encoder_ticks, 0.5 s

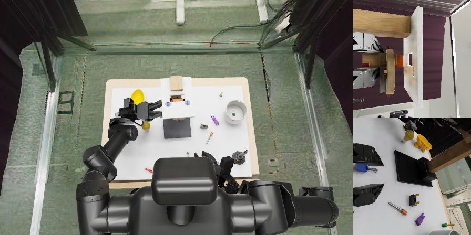R joints 2 -61 77 -118 -55 -29 -32, 259 -109 67, 70 44 -55, 24 -88 -41, 39. L joints -35 18 -56 -42 68 -41 -82, 442 4 251, 4 -94 34, -100 -5 0, 28. Camera 3 16 1334, 34 -1 -94, -2 -100 1
2072,1354,2926,701,1420,1723,1683,39,1655,2258,1411,1573,2825,1581,1117,28

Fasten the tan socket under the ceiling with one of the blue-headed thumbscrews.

2058,1407,2966,636,1605,1930,1449,40,1655,2258,1411,1573,2825,1581,1117,14
